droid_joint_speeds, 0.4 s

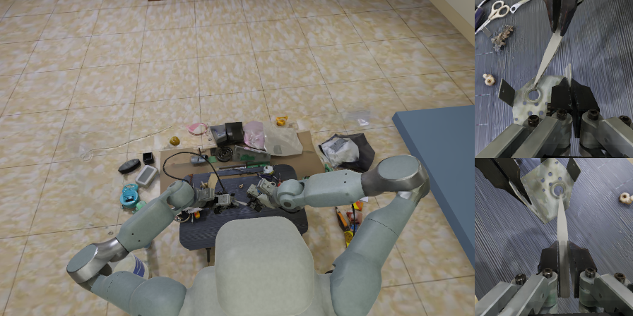R joints 48 49 -107 118 100 -19 12, 430 -32 95, 30 46 -83, 84 -54 0, 9. L joints 16 -36 31 -108 -19 26 51, 426 31 95, 12 -65 -75, -98 6 -21, 2. Camera -86 37 1217, 56 -3 -83, -9 -100 -3

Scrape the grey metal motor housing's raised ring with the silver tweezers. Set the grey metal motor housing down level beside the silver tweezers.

[-0.01, 0.00, -0.01, 0.03, 0.00, 0.02, 0.04, 1.00, 0.00, 0.00, 0.00, 0.00, 0.00, 0.00, 0.00, 1.00]
